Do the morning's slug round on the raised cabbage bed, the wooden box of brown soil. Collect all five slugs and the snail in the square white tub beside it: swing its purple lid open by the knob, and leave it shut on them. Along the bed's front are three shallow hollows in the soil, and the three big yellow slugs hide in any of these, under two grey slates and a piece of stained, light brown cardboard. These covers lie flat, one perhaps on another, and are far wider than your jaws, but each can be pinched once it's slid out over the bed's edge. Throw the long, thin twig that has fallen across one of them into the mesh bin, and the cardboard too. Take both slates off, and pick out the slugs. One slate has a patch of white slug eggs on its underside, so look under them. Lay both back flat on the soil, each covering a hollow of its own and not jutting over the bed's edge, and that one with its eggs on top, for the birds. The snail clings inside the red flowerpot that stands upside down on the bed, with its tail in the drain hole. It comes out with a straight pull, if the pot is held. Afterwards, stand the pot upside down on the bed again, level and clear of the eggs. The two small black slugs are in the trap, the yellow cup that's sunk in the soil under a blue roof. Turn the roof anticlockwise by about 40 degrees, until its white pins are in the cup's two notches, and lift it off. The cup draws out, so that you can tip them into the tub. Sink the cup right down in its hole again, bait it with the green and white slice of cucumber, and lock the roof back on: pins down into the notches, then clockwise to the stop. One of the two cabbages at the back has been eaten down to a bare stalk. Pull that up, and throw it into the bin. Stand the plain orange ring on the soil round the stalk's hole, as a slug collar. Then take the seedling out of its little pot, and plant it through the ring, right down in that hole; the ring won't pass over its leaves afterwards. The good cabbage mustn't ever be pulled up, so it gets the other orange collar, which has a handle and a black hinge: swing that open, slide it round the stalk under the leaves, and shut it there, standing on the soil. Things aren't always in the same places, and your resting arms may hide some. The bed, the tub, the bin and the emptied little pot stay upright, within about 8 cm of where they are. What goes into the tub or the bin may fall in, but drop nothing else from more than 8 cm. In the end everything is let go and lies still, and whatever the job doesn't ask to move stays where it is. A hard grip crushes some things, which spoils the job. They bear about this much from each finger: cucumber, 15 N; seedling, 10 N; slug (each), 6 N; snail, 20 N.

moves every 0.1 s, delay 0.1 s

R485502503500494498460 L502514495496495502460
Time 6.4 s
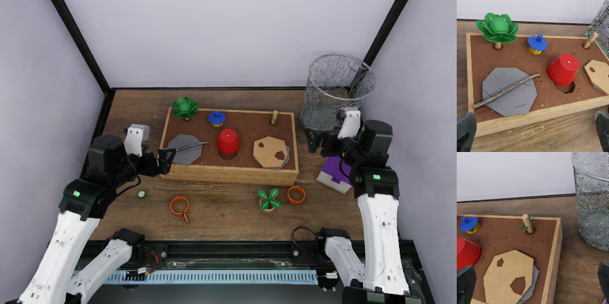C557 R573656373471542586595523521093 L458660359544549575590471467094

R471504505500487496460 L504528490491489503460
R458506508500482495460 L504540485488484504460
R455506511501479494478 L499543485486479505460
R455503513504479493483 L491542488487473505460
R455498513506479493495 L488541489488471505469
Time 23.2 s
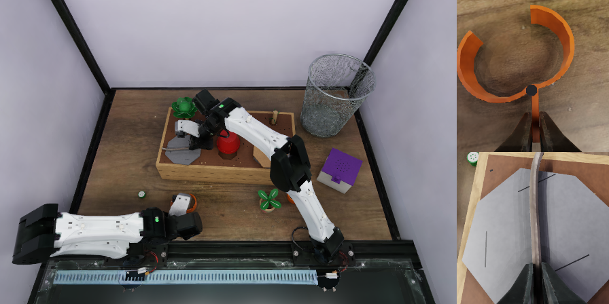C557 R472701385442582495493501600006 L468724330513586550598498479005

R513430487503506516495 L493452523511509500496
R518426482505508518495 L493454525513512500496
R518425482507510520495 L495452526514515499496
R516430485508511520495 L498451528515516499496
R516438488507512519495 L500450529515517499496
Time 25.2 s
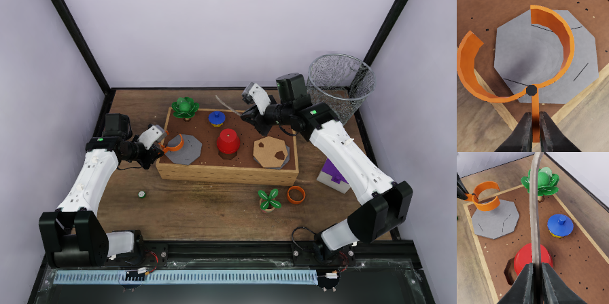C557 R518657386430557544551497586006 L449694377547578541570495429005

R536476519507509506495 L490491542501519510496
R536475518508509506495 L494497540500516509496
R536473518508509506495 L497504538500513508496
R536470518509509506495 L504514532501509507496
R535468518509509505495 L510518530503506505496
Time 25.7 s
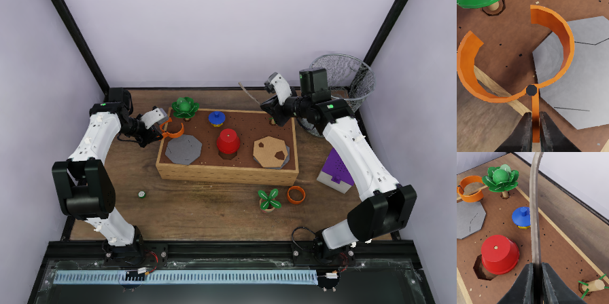C557 R534656395437556554564498576006 L446696394547584528557495418005

R535466519510508505495 L510511522504504504496
R535467520510508505495 L508499520507503503496
R535473521508509505495 L502493516508501503496
R535478523506509504495 L500493514507501503496
R534480524505509504495 L500493513507501503496
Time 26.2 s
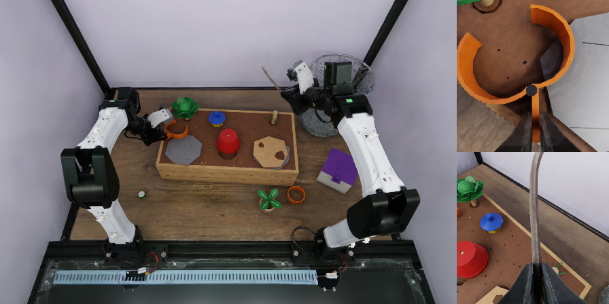C557 R549650403445551566575497566006 L448701397547585524554494416005

R535480524505509503495 L501493513507501502496
R536482523505509503495 L501493512506501502496
R537483522504509503495 L501494509505501501496
R537485522504509502495 L501495506503501501496
R537486522503510502495 L501498502
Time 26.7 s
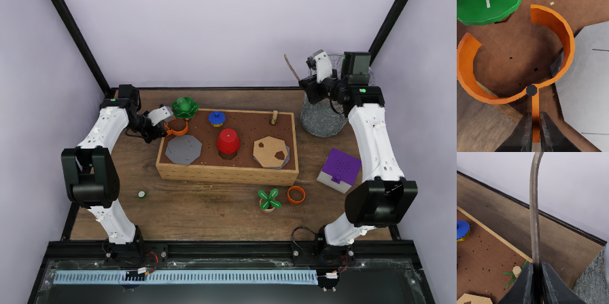C557 R564648413454551573584498554006 L448700400545585528553499415005

R537488522502510502495
R538489522502510501495
R540491523501511500495
R541493522501511500495
R541493522500512500495
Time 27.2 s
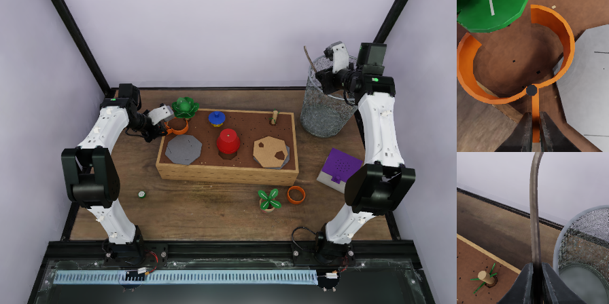C557 R579648422463553577590500543006 L448699400545585528553501415005

R542494522500512499495
R540493521500512499495
R535494518500511499495
R530494514501509499495
R521492508502507499495
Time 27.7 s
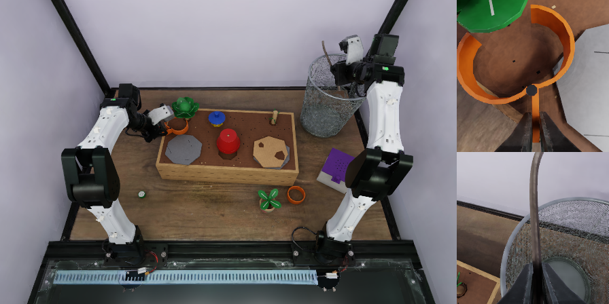C557 R592650431474556578595502531006 L448699400545585528553501415005

R518490506502506499495
R516489506503505499495
R517488508504505499495
R517490507503505499495
R516491507503505499495
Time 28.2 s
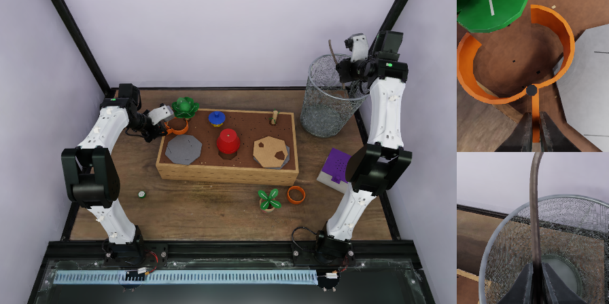C557 R598651433478558578597502526006 L448699400545585528553501415005

R514489507503504499495
R513489506503504499495
R514489505504504499495
R512490503504503499495
R509489502504503499495
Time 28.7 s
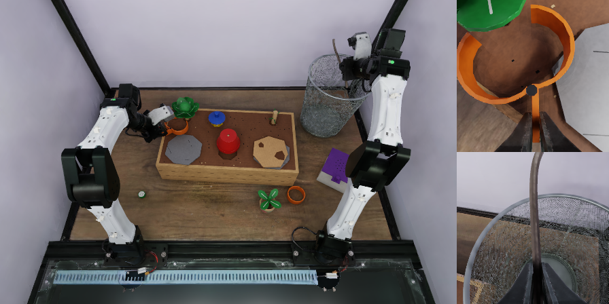C557 R601651435481560578597502523006 L448699400545585528553500415005

R507489502504502499495
R506488503504502499495
R505488503505502499495
R505488503505502499495
R505489502505501499495
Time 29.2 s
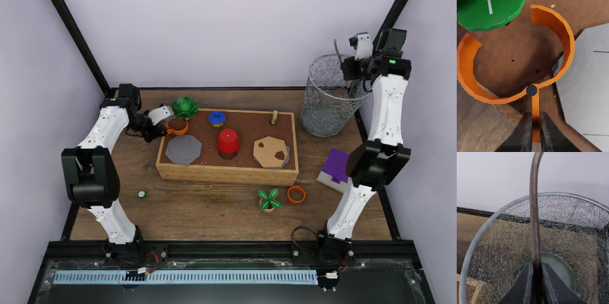C557 R602652435482560578598502521006 L448699400545585528553500415005

R504489502504501499495
R503491501504500499495
R500492500
R499493500
R498495499
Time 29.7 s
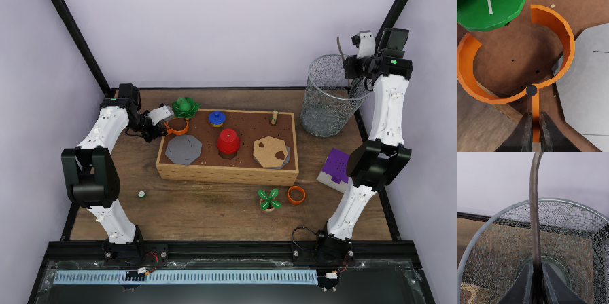C557 R603650436483558580598501520006 L448699400545585528553500415005

R498497498
R498497497
R498498497
R498498497
R498498497
R498498499
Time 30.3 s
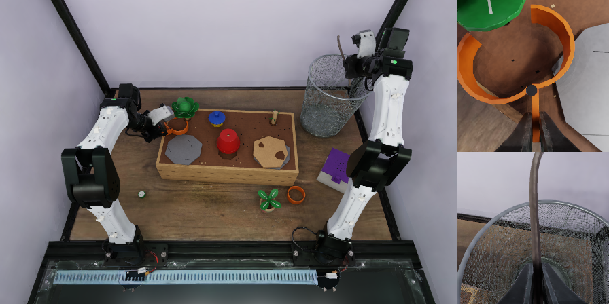C557 R603649436483557580598500520006 L448699400545585528553500415005

R499500499
R499502500
R499502500
R499502500
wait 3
R500502500499500500540 L504499507
R500502501499500500540 L509497514
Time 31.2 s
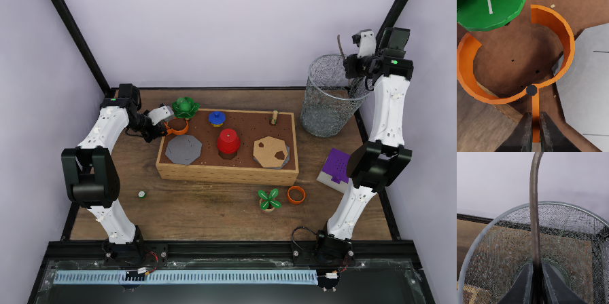C557 R603649436483557581598500521009 L448699400545585528553500415005

R500502500499500500532 L512497517500499500497
R500502500 L513497517
R489504493500499500496 L511498515499497500497
R477507486501498501500 L509498517499496500496
R468507480502497501500 L509503517499495500497
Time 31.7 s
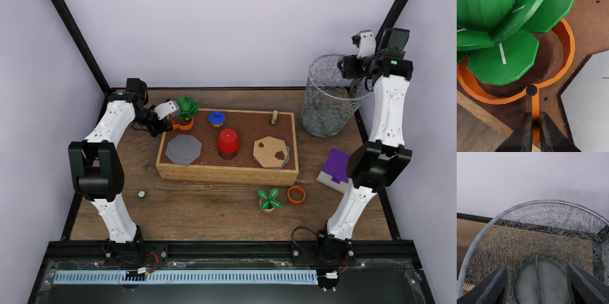C557 R603651435482558579598501521043 L453699406546584528551500414005

R460496480506496500500 L510507516499495500497
R459488483509496500500 L506506511499496501497
R462491484509496500500 L502502510501496501497
R465496485508497501500 L498500509503496501497
R465500486507498501500 L497502508503496501497
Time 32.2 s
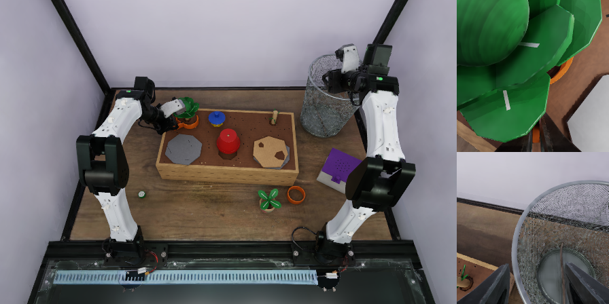C557 R588654424475557579596502528041 L457702409546585525552497414005

R465504487507498501500 L497505507503497501497
R466506487507498501500 L497509505502497502497
R470512488507498501500 L497510502501497502497
R474517490507499501500 L496509501500497502497
R476522493507499501500 L497507501500497501497
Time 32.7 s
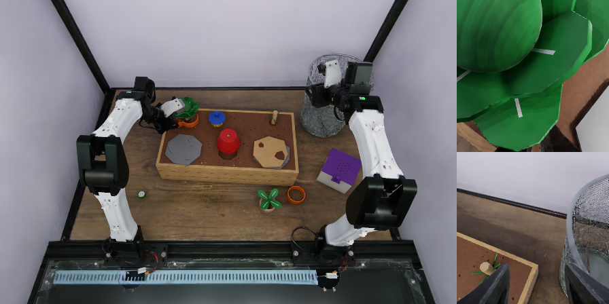C557 R574659415469553579594502535041 L457702411546584528552500415005

R477525495507499501500 L497506501
R478525496508498502500 L497506501500497501515
R479525496508498502500 L497506500500497501515
R479524496509498502500 L497506500499498501514
R478522496509498502500 L497503499
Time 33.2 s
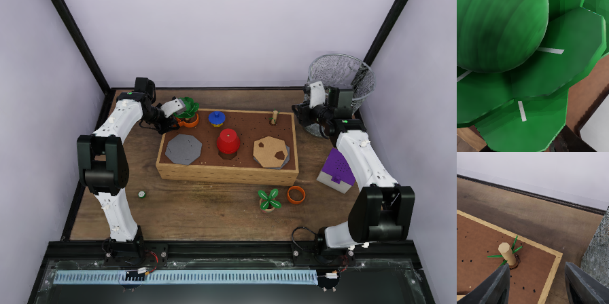C557 R565673409464551578591503540041 L457703411546584529553500415018

R478522497509498502500 L498494502
R479521498509499502500 L499489503
R486512501508500502500 L499489504
R487508509507501501500 L499483501
R489503515507502501500 L499484497
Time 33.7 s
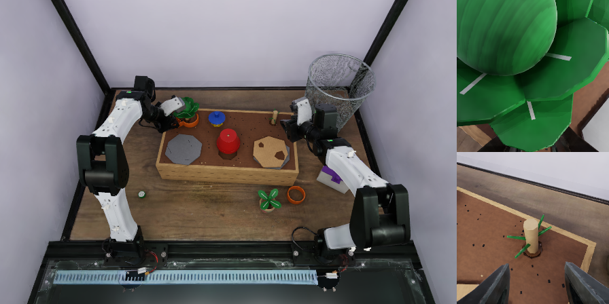C557 R557685405459548578589502545041 L457701412545584530554501416019

R488507517506501501500 L499484494
R489515515502502501500 L499485494
R494516511 L500488496502495497540
R497510507 L502491498506491493540
R499506505 L504492500510487489540
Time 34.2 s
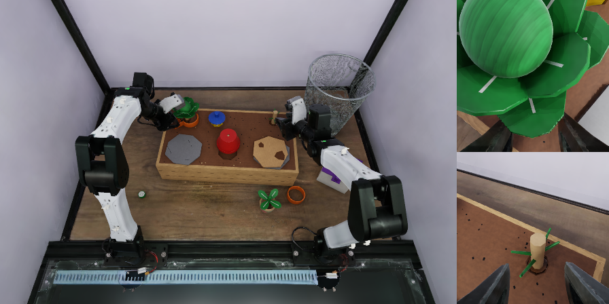C557 R553686409458543580588501547041 L457699411545584530556500417045

R499507504 L506486505514485487536
R499508504 L508480512518484486530
R499508503 L509477514519484484513
R499509503 L509476513520485484500
R500507502 L507475513520484484500
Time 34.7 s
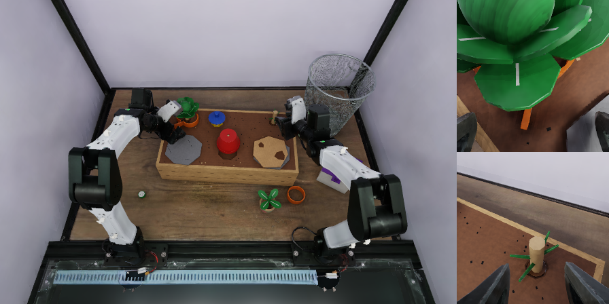C557 R553686409459542581589501545041 L457702409546575547571500430093

R500504501 L505476512519486485500
L502478511518487487500
L499481510517488489500
L498481510514491492500
L499480510512494495500
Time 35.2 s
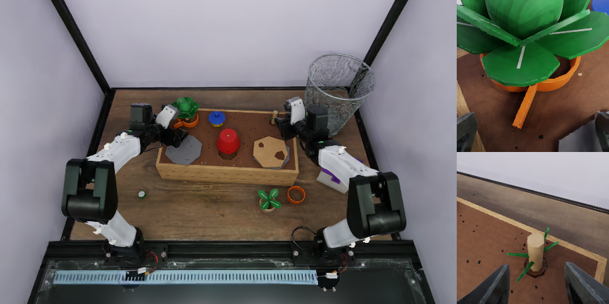C557 R553688410460543581590501544041 L458702409547561563582497442093

L500478511510497497500
L501480508508498499500
L501484505506499499500
L501487503505500500500
L500488503504500500500
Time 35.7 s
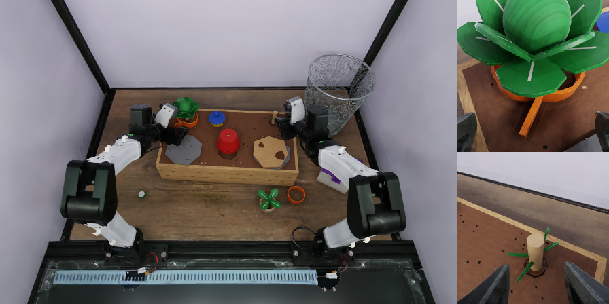C557 R553688410460543581590501544041 L458699411546556569584498445093

L499493502
L499497501
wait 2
R495504509 L504504506
R490508519 L508508512501502500500
R487511526 L512511517
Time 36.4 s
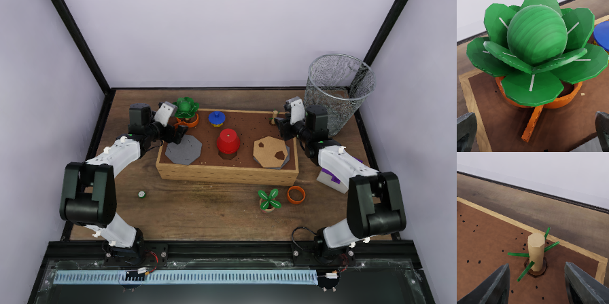C557 R552689410459543580590501545041 L459697411546553571584499445093

R487506531 L515515521500503500500
R491494528505501501500 L514513521
R493487524507501502500 L512508519
R496485518507501502500 L507503515
R497485513506501502500 L504502510
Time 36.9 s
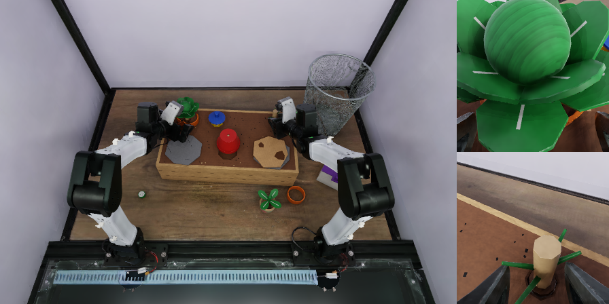C557 R548696416459547579589502545041 L463701416548554569582500443093

R498483511505500501500 L502502508
R498482510505500501500 L502503506
R498482510505500501500 L502503506499500500474
R498482510505500501500 L502503506499500500474
R498483510505500501500 L502503505499500500483
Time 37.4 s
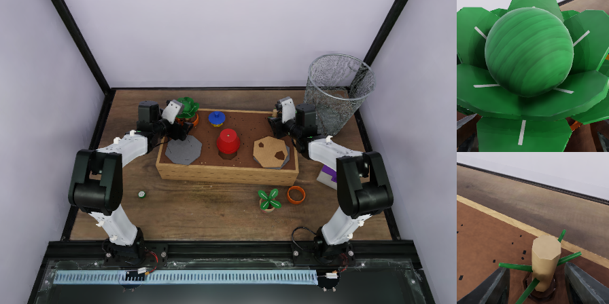C557 R548697417460547579589502545041 L463701418548553570582500443076

R498483509506500502500 L501504502
R498483509506500502500 L500503500
R498482509507500502500 L500502500
R498482509507500502500
R499483509507500502500
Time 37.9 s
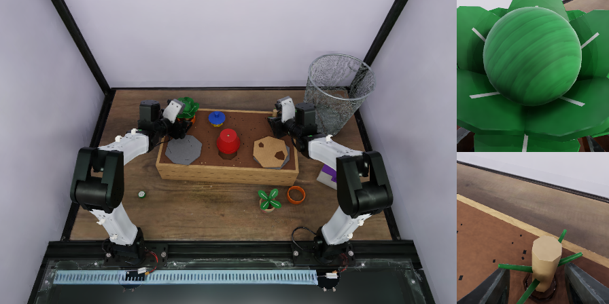C557 R548697417460548578589502545041 L464702419548553570582500443068

R499483509507500502460
R499482509507500502460
R497479509508500502475
R497477508509499502478
R497478508509499502478
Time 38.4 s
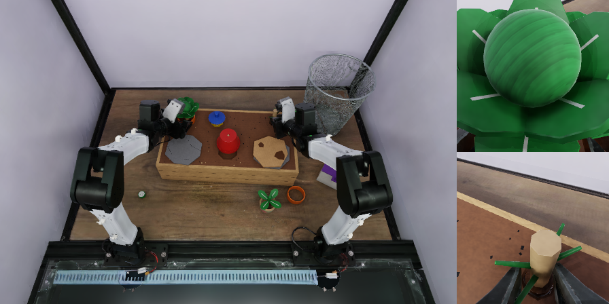C557 R549698417461550578590502544023 L464701419548553570582500443068

R497478508509499502478
R497478508509499502490 L500501499500500500517
R497478508509499502490 L500501499500500500517
R497478508509499502490 L500501499500500500511
R497478508509499502490
R497478508509499502490
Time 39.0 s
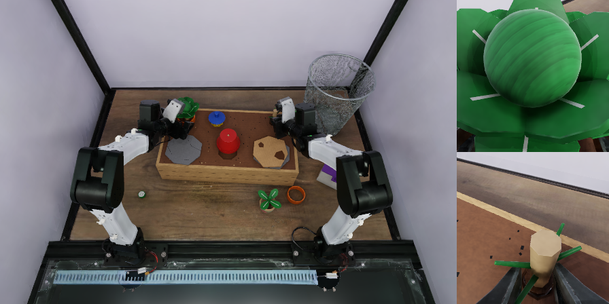C557 R549698417461550578590502544023 L464701419548553570582500443084

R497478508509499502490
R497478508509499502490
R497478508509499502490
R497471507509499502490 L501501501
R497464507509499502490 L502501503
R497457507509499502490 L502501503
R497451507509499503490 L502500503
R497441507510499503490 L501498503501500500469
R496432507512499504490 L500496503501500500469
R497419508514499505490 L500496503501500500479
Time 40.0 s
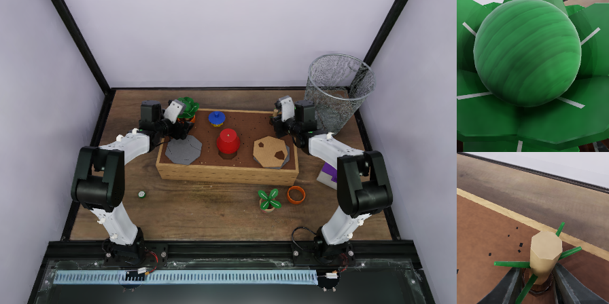C557 R549698417463555575590502543022 L464703419548554569582500443069

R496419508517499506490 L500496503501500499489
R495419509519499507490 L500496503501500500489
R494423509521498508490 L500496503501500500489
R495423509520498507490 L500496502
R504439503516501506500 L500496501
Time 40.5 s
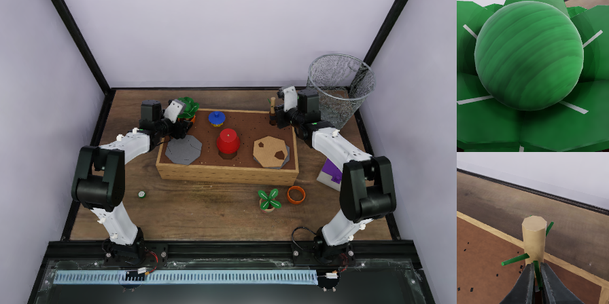C557 R549682420462547580590500543002 L464703419548554569582500443065

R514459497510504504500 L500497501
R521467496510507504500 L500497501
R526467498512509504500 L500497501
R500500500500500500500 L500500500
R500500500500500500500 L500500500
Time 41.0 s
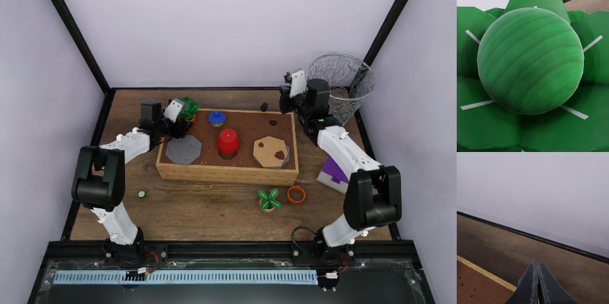C557 R551662423463527589592497540000 L464702419548554569582500443065

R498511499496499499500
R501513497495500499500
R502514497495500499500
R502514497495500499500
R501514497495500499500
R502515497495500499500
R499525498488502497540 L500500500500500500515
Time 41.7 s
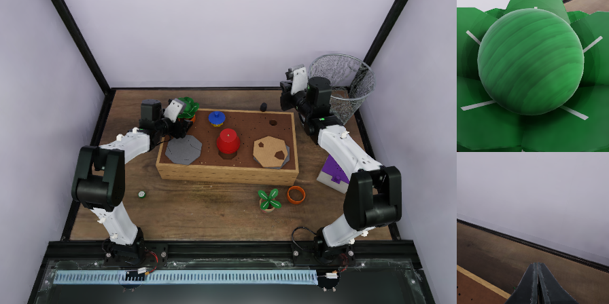C557 R550660423463524589592496539000 L464702419548554569582500443065

R496537500481503495540 L500500500500500500515
R492545502475505493540 L500500500500500500513
R491549503472506492512
R493553500470507491507 L493494489
R496555498469508491500 L486487478
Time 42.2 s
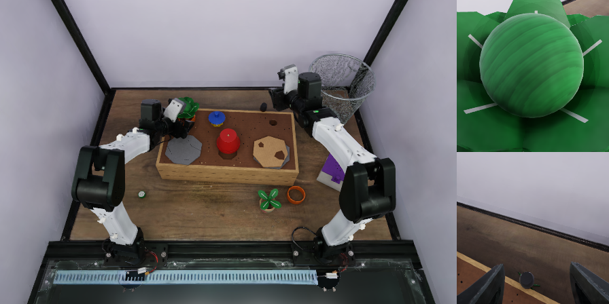C557 R547668426466542584592498538049 L464702420548553570582500443078

R498555496469508491500 L481476471
R498555495468509491500 L479468466
R498554493468509491500 L485474462499504506500
R498554492468508490500 L492488457497506512500
R501542488475506492500 L499503453497509519500
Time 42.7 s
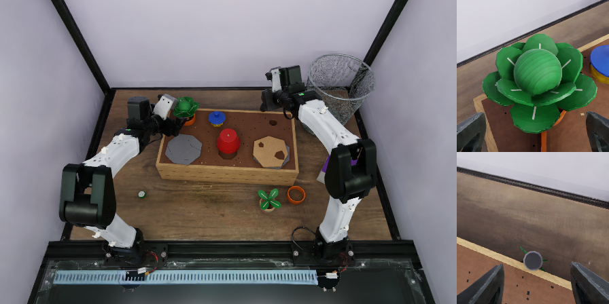C557 R543682429477568569595501531050 L459688413546549574583505445078

R505531485482505494500 L501515452497510524500
R508519483489504496500 L504521451498510528514
R507509487493503497500 L503521452499510530514
R505506491496502498500 L500519454500509530509
R504505492496501498500 L498517455501508531500
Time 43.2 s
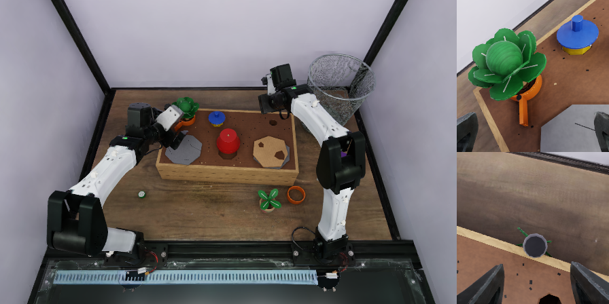C557 R543690427483579558596501527050 L462685399542556571572527436091

R503503494497501499500 L496519457501508531500
R502502495 L496522457501508532500
R501500497 L494525459501507532500
L493527461501507533500
L491531464501506533500
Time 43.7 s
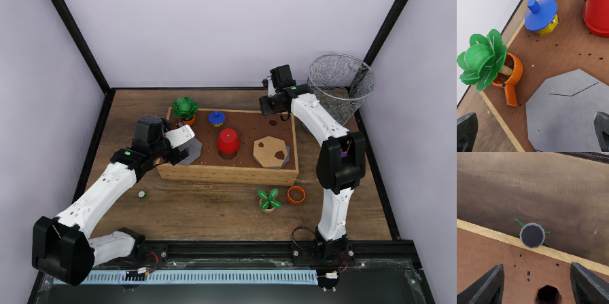C557 R544692426484582556597501526050 L465684385532561572551553432091

R500498500 L490533467502506533500
R500498500 L488538470502506533500
R499498500 L488540473503506533500
L487540476504505532500
L488537480504505530500
